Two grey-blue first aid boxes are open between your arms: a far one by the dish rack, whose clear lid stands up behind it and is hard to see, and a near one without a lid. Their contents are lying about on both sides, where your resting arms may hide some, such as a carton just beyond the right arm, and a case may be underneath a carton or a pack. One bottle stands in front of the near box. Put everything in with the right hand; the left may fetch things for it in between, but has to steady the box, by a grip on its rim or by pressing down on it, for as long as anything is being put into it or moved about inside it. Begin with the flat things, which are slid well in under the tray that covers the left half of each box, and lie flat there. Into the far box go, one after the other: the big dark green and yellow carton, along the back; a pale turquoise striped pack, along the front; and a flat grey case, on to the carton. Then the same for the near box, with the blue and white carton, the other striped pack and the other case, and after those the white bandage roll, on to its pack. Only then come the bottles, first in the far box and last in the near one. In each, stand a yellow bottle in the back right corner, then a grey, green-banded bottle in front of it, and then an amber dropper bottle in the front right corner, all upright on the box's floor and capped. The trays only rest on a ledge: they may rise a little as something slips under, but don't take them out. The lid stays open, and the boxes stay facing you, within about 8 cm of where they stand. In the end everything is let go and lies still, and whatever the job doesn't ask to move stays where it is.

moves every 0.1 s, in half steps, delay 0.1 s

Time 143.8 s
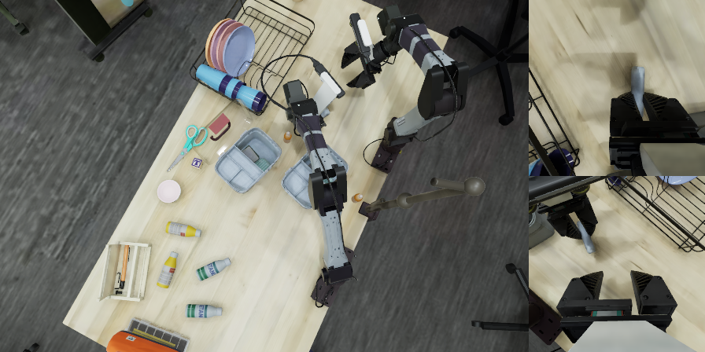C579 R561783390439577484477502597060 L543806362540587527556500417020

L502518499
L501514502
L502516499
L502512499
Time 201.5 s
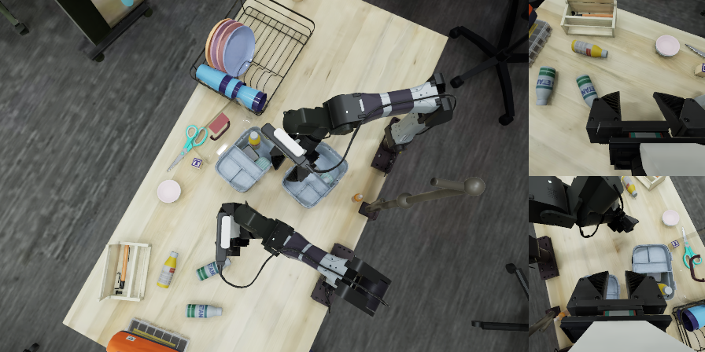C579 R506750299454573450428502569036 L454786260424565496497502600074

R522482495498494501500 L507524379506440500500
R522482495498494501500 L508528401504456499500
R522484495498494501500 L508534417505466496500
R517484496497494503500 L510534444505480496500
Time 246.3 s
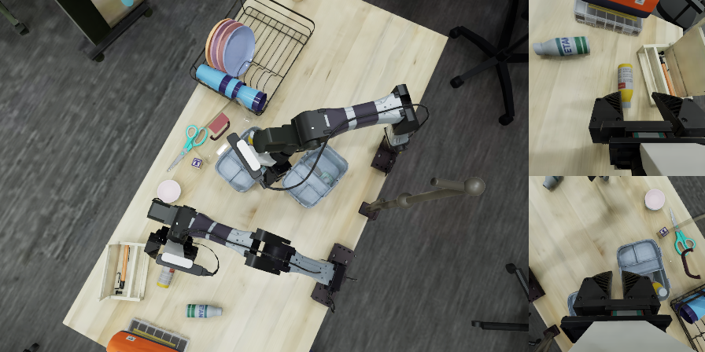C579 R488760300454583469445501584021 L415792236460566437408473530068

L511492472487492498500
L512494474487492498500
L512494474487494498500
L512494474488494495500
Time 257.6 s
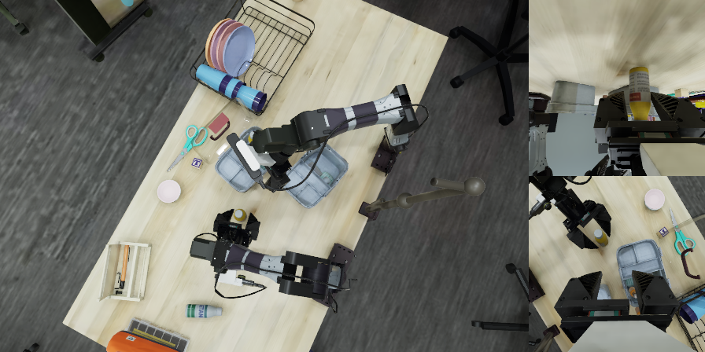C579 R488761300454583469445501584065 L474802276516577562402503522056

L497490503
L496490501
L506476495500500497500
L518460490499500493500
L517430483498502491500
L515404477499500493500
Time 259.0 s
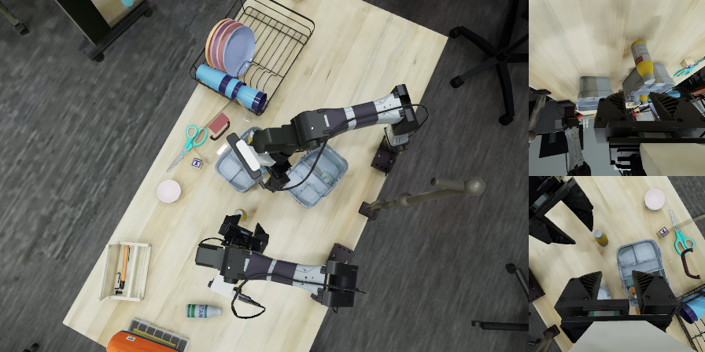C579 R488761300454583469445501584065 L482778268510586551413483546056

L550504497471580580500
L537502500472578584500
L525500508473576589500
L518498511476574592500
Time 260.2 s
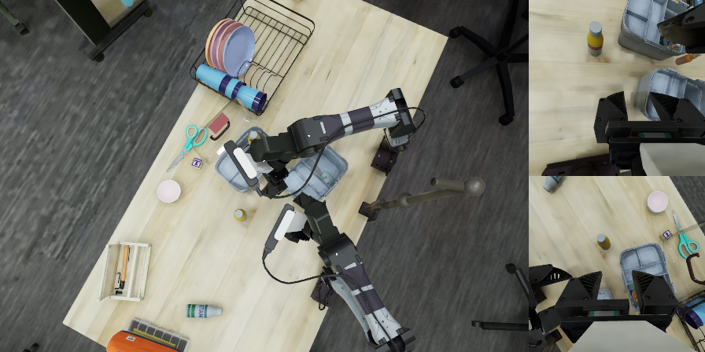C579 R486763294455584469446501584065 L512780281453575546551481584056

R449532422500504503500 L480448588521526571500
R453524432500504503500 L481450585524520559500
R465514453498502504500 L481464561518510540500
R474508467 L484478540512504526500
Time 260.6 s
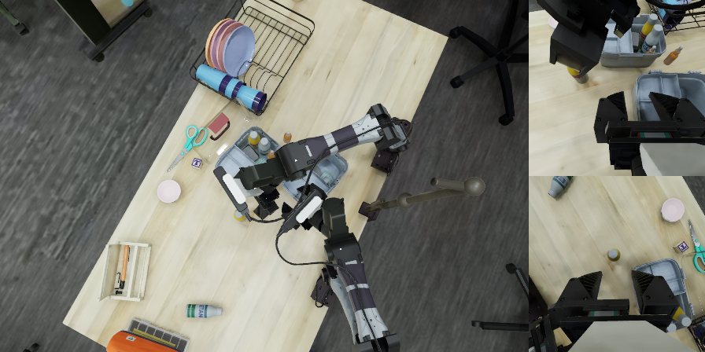C579 R480770281456584468444502583065 L514781292444559557570498571056

R483504483 L485480523511500516500
R485500489 L487474516513498512500
R487500490 L488470513515496511500
R489502491 L489472512513496510500
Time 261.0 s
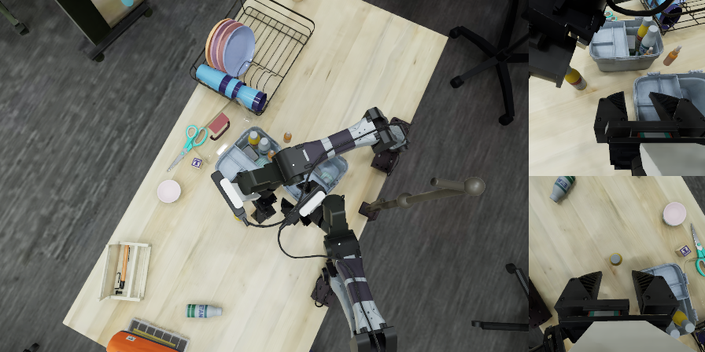C579 R478770279456584468445502583065 L514782294442557558572503569056

R489502491 L489474512514496507500
R489502491 L489476512514496507500
R491502492 L491478511512496505500
R493502495 L492482507510498505500
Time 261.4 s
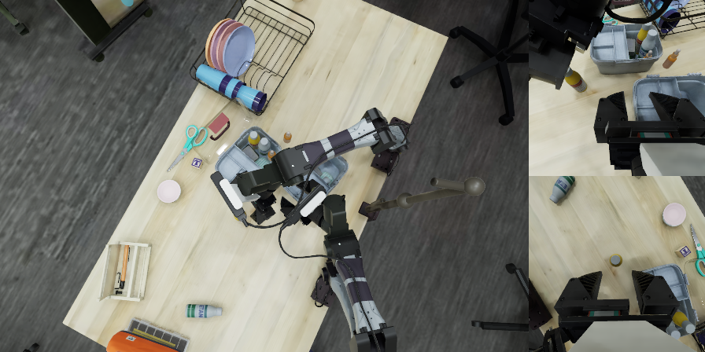C579 R478770278455584468445502584065 L513780295441555559572502570056

R496502498 L494486505507498505500
L498492504
hold
hold
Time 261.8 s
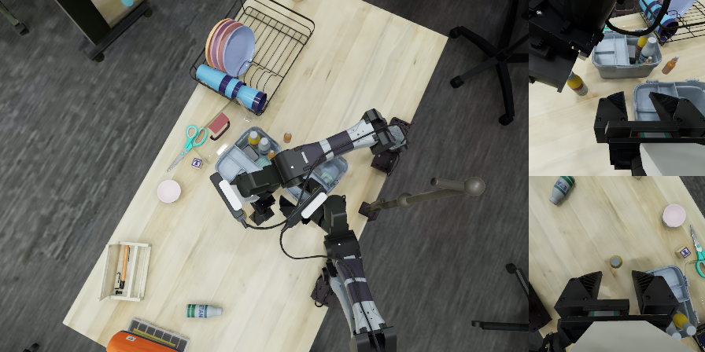C579 R477770278454583468445502584065 L512778295439551560571501571056

hold
L502504499
hold
L502504499
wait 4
R490508495500500503500 L500506503504500499473
R482514489 L499508508507500499473
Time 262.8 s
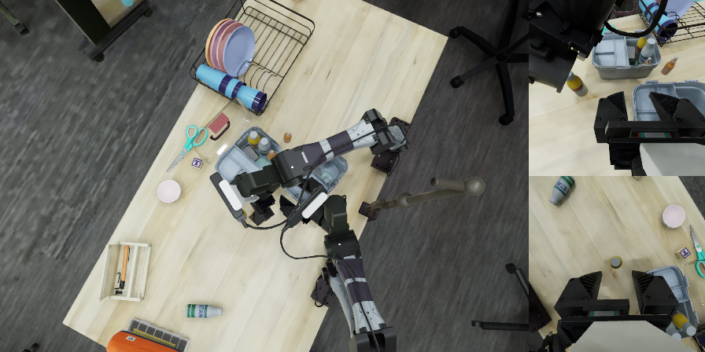C579 R477770278454583468445502584065 L512778296439551560571502571044

R473534481500500506500 L498522510507502499486
R468554475 L499528511508502501500
R473564478 L501532510507502499500
R480572483 L502530511507502499500
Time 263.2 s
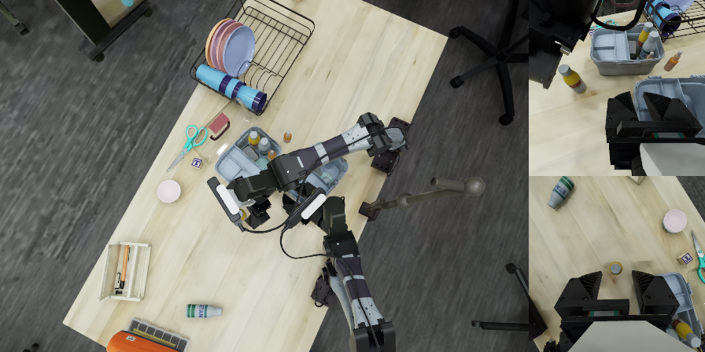C579 R473776274452581468445501583065 L512786295439552560571502571030

R496566495502500496500 L501520510506502500500
R504554502502500493500 L501516507504502499500
R505534503 L500506506
R505520503 L499496508
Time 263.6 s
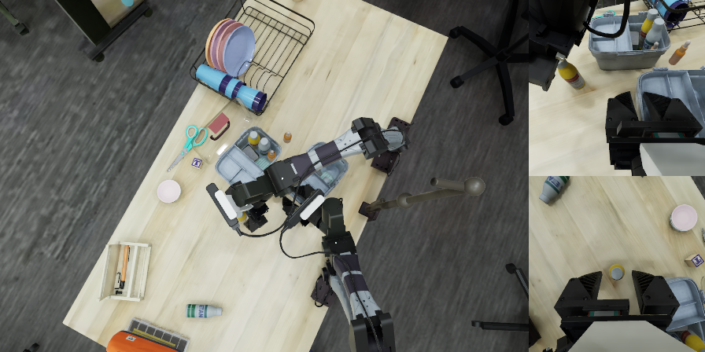C579 R472783273453583468445501583065 L512790294439552559571503571030

R503518503 L501496507
R504518505 L504496507
R507518505 L502496506
R507518505 L502498506
R507518505 L502498506
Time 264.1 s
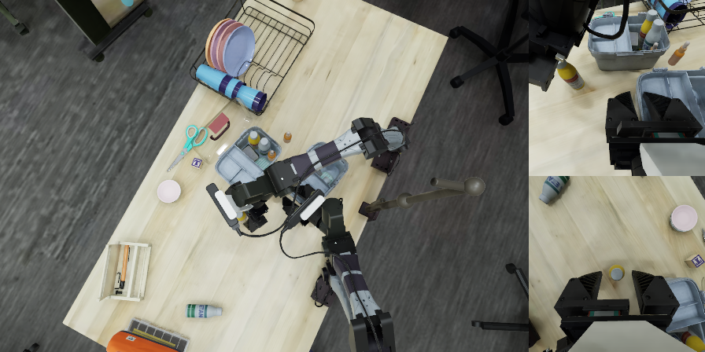C579 R472783273453583468445501583065 L512790295439552560571502570030

R504512505 L501498504
R500506503
hold
hold
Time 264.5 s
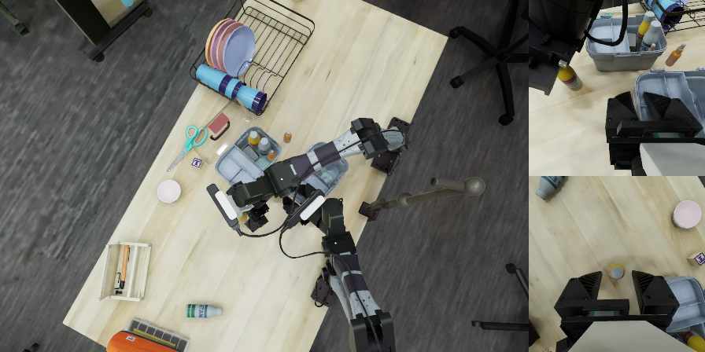C579 R473786274455584469445501583065 L513790296440551562572501569030

hold
R498496501
R498496501
hold
hold
R500496500
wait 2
R500496500501500502460 L500500500500500500470
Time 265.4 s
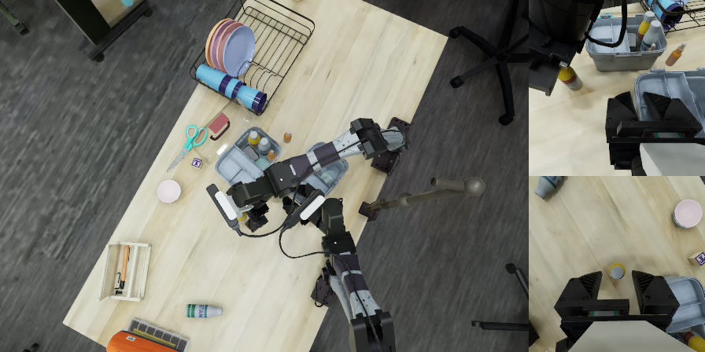C579 R473786274455584469445501583065 L513790296440551561572501570030

R500496500501500502460 L500500500498500501470
R500496500500500500460 L500500500500498500489
R500496500498500501474
R500496500498500501476
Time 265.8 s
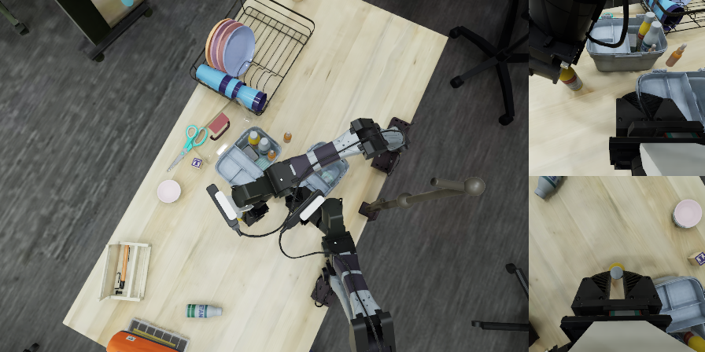C579 R473786274455584469445501583025 L513790296440551561572500570005

R500496500500500500477
R500496500500500500477
R514484507502502496490
R529470515505502490490
R535434523505504490490
R539398527503506495490
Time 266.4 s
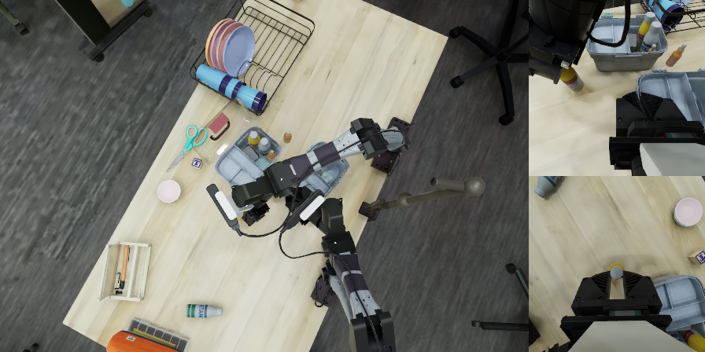C579 R474786274457585470445502584024 L513790296440551561571500570005

R542366537498510501490
R549344545497512505490
R568330561497514508490
R577326574496518511490
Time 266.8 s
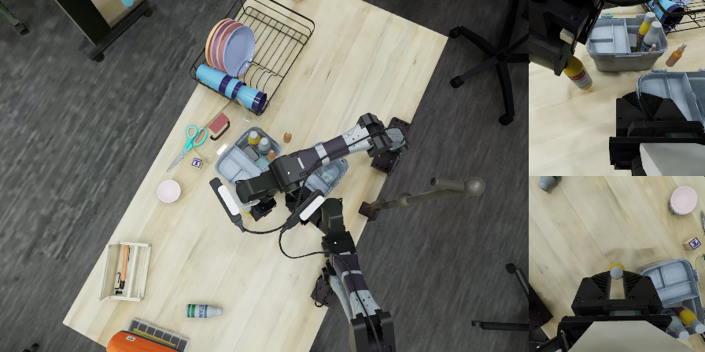C579 R481775279460588473448503585024 L513790296440551561571500570005

R597342588496520511490
R613368598498522510490
R624408602498520504490
R621434599500520503490
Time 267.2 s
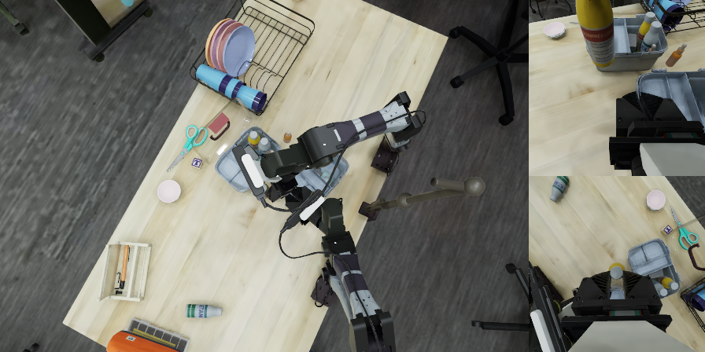C579 R494751291452584475456502590024 L513790296440551561571500570005

R612458588500518503490
R607474579500516503490
R609492575500514506490
R613504577500514506490
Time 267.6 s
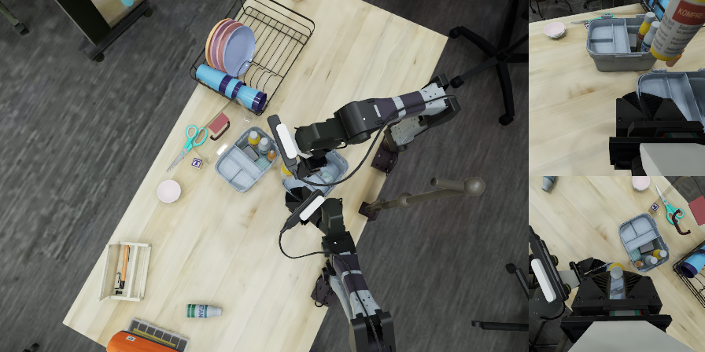C579 R512746306450584480465501593024 L513790296440551561571500570005

R615524573499514508490
R611534565498512510490
R594544551498510510490
R576544540499508508490
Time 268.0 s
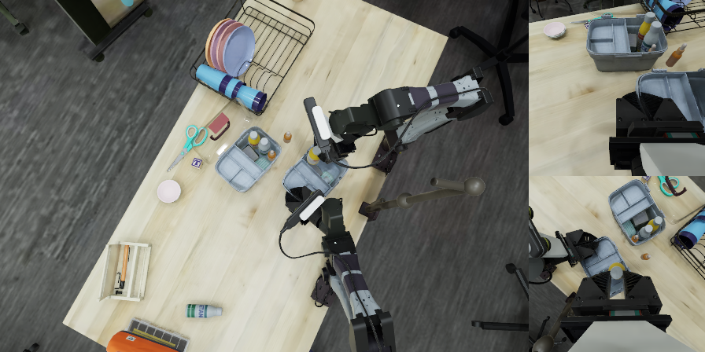C579 R534754318450585484472501596025 L513790296440551561571500570005

R542528522498504510490
R520514512499502508490
R501498504498502510490
R492490499498500510490
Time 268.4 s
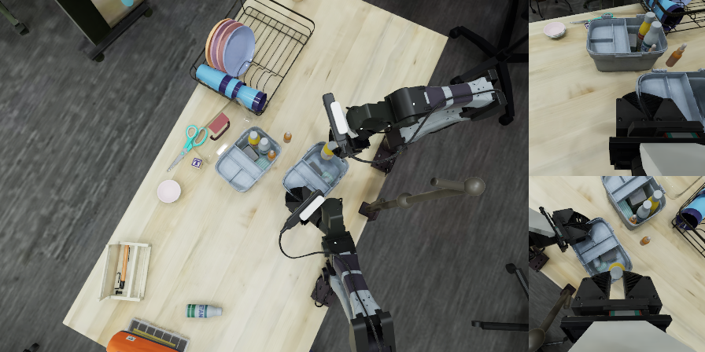C579 R543760322450585486475501597025 L513790296440551561571500570005

R492488499498500510490
R492486499499500508490
R493488498498500507490
R494488500498500507490
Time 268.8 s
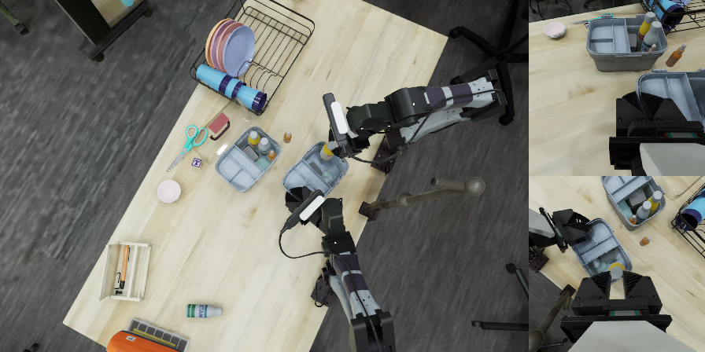C579 R543760322449585486475501597025 L513790296440551561571500570005

R494488500498500507490
R496492498
R496496498
hold
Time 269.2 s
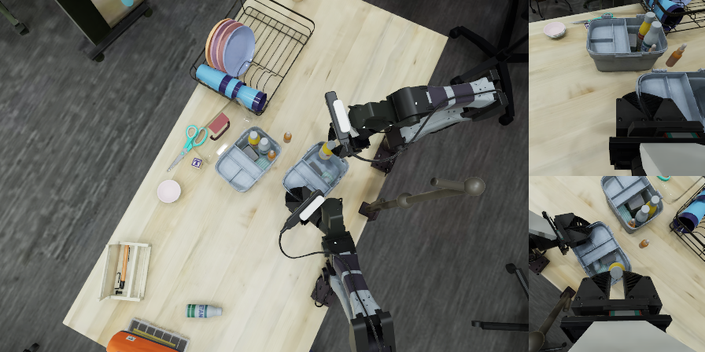C579 R542759323446583485475501597025 L513790296440551561571500570005

hold
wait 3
R493510501500502503490
R486516502500504506490
R487534503
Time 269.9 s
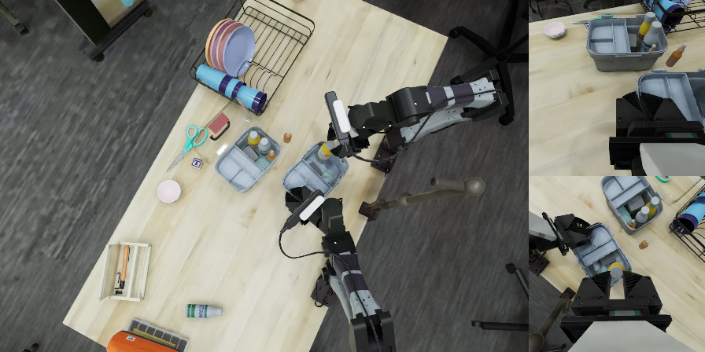C579 R542761322446583485475501597025 L513790296440551561571500570005

R489540502500500506490
R491542505498500507490
R490542506498500507490
R488536505499500508490
